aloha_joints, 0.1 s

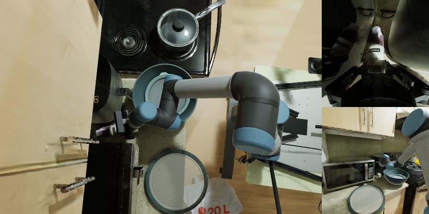R joints -185 -65 112 -162 -76 -19, 650 135 64, 42 21 -89, 30 -95 -8, 48. Camera 459 216 1325, 2 -16 -99, -99 -11 0
[-3.233, -1.130, 1.960, -2.822, -1.325, -0.325, 0.57]

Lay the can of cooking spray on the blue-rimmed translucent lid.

[-3.264, -1.220, 1.974, -2.809, -1.248, -0.342, 0.09]
